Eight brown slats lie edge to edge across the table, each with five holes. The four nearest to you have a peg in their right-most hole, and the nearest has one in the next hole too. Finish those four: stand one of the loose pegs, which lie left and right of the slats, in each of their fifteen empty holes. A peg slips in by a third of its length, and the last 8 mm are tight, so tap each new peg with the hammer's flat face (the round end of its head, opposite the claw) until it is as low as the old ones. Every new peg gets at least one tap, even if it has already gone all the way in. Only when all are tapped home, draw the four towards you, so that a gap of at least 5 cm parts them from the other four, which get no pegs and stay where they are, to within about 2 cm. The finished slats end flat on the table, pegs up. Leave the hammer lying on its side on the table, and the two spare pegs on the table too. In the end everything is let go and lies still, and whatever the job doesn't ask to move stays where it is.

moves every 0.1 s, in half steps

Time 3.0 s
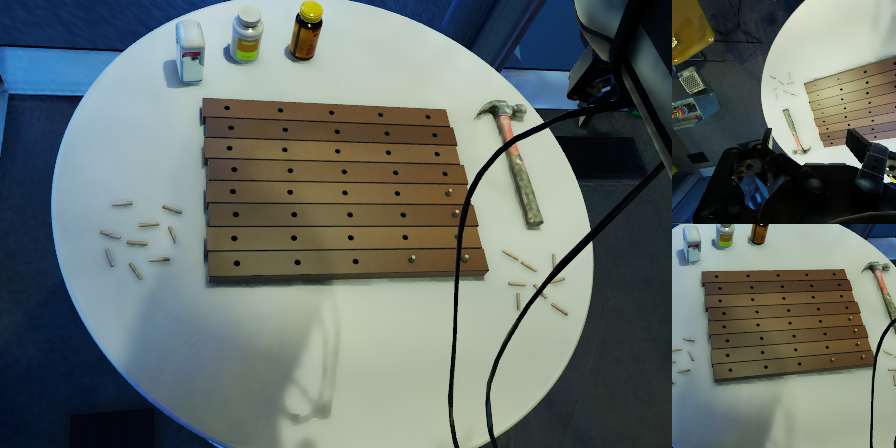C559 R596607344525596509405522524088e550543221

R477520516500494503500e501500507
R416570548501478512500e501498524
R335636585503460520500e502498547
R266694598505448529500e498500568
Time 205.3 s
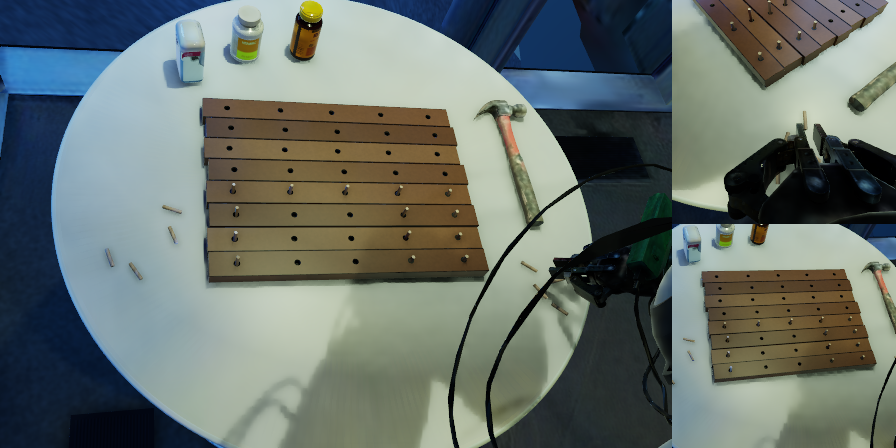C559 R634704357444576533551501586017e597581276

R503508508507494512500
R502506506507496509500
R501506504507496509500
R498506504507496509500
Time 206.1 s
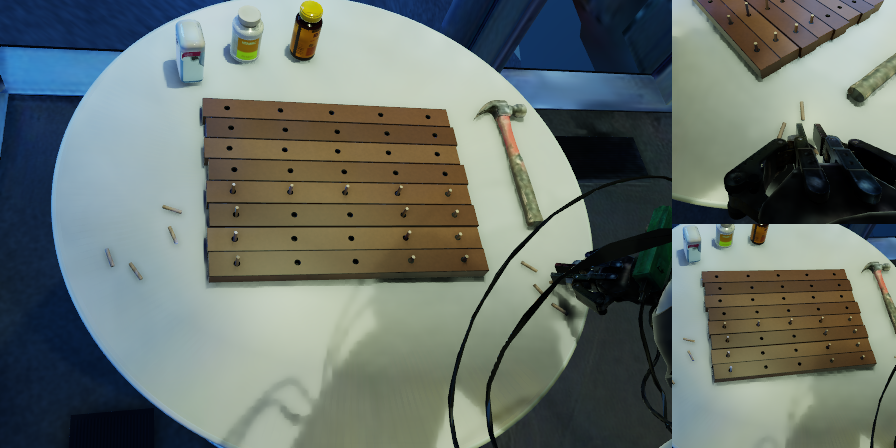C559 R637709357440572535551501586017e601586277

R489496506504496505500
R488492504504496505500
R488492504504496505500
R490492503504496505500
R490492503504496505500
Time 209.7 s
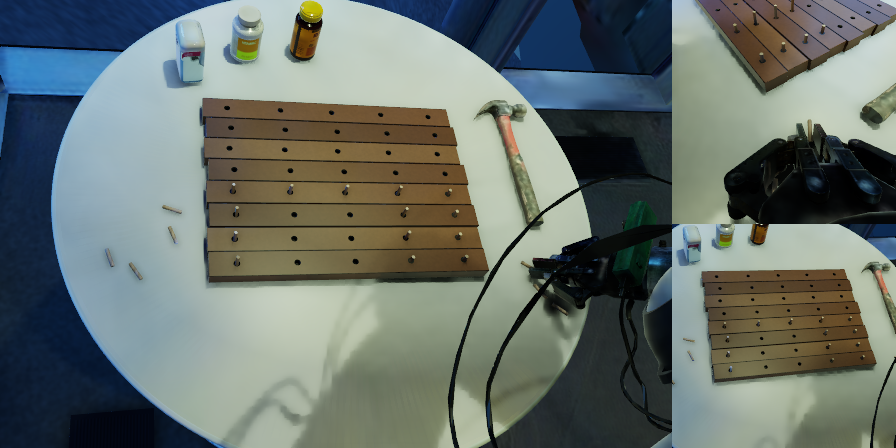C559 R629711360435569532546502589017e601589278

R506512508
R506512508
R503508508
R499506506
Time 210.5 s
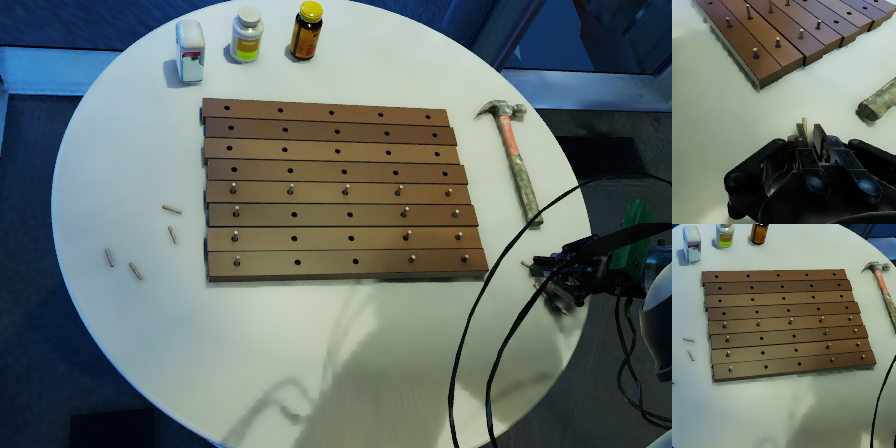C559 R630712361438571534547500588017e601589279

R498504497
R498504497
R496504495
R496504495
R496504495
R496504495
R496502495498498501482
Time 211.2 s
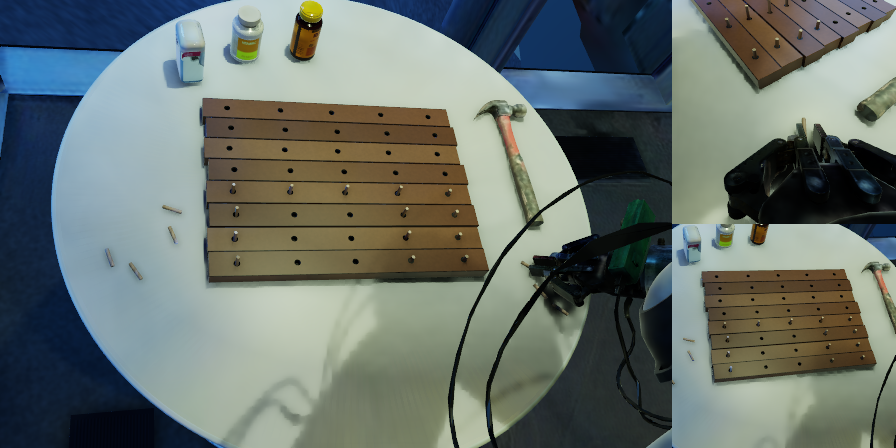C559 R630712361438570534548500588017e601589279

R498502494498498501482
R498502494498498501484
R499502496500498500494
R499502496
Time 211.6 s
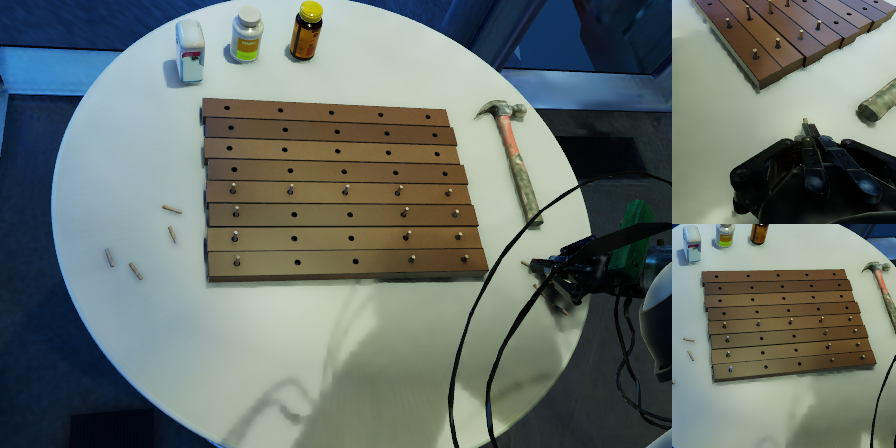C559 R630712361437570534547500588004e601589279

R499502496
R499480496
R499458496
R495430497495498494496
R492402496491498489496
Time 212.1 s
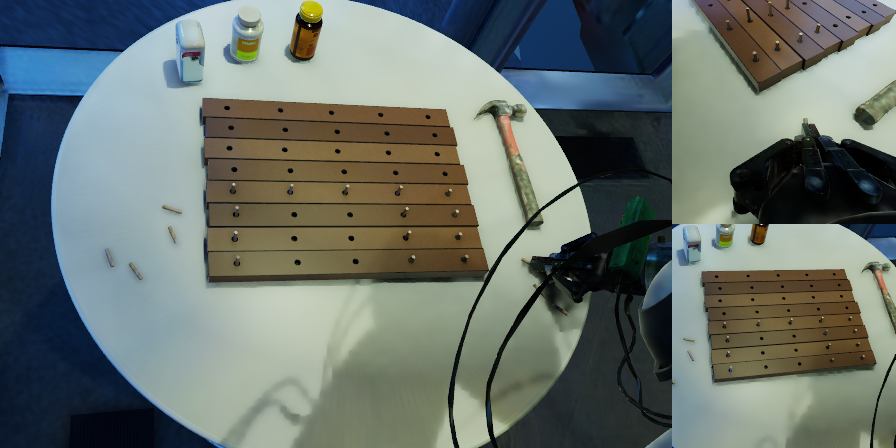C559 R630710362438571534547499588004e599587279

R476390496484496477496
R459392494478496466496
R434412491473496460496
R416432490472496455496
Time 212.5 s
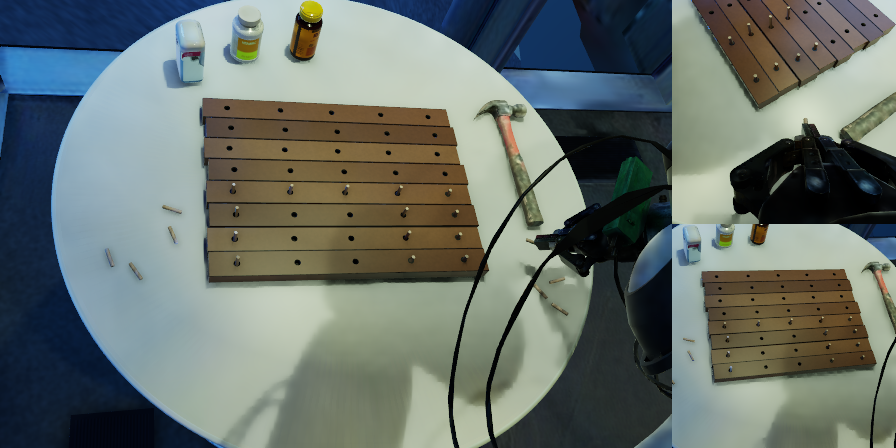C559 R625699366450582526544498590004e588576279

R406452488472496455496
R404464484474496454496
R408468483474496454496
R414470484476498453496
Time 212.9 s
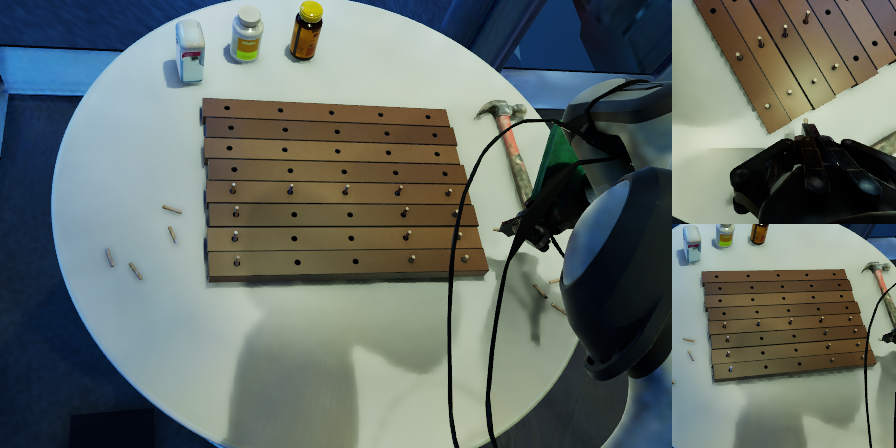C559 R609696368470595513539499592004e572567279

R444470483482500468496
R445470485484500467496
R448472485483500462496
R466474486486502470496
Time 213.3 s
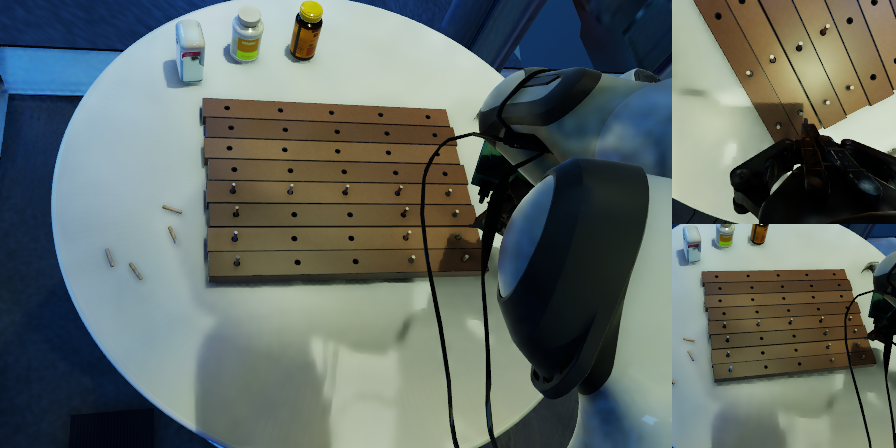C559 R598695368488599505537500593004e561563278

R448474495487500467496
R442474497486500463496
R459474494489502470496
R446474499488500469496
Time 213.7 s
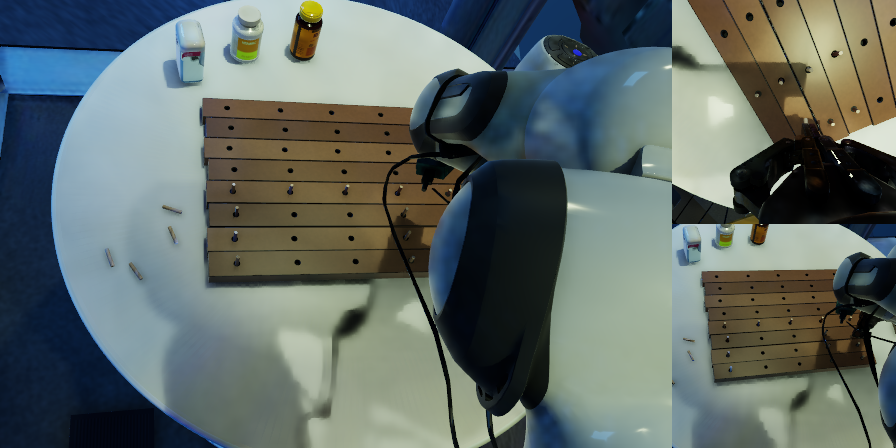C559 R588695369504600498534500594004e552562278

R444476501486500463496
R465476497488502469496
R453478499486502466496
R450482498485502461496
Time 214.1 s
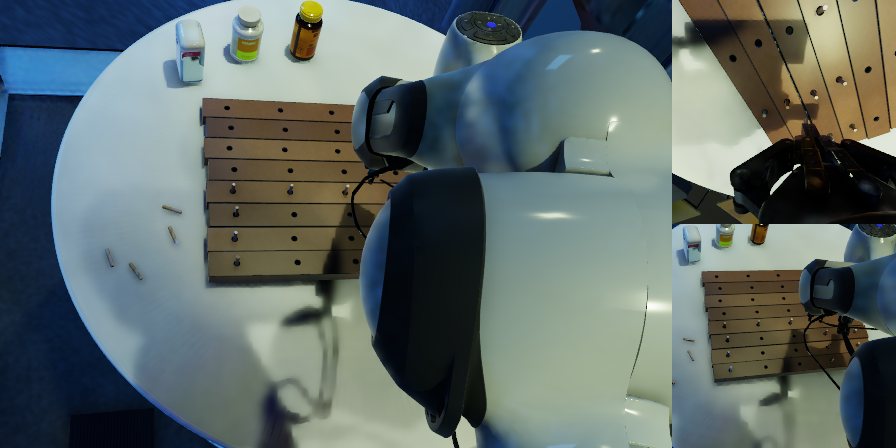C559 R577693370519598494532499595004e543562278

R469484499487502467496
R461484508486502463496
R460484514485502458496
R457486516484502454496
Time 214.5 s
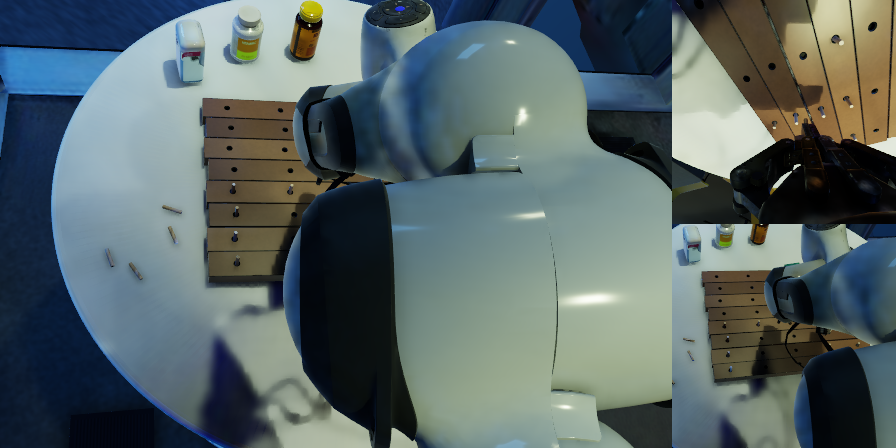C559 R567693370535593489529500596004e534565279

R452488520484500454496
R459494522488502456496
R467496523489502457496
R480500523492502461496
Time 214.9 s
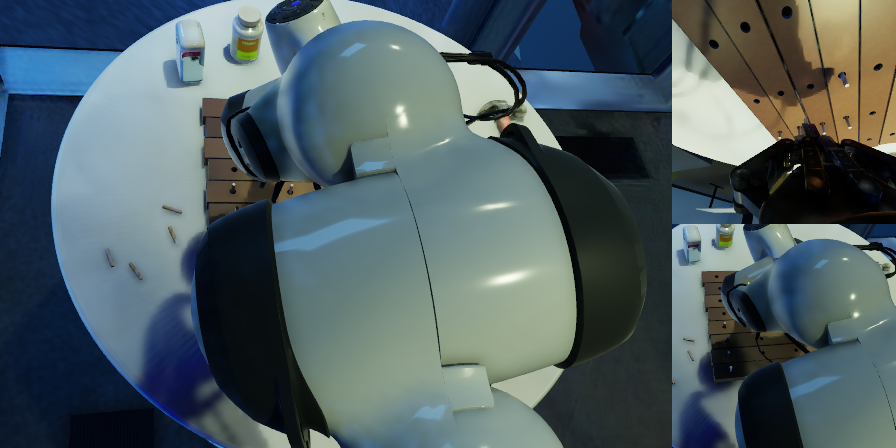C559 R556696371551585485527501596004e524571282

R486502524491502463496
R490502523494504467496
R495502522495504471496
R502496522496504475496
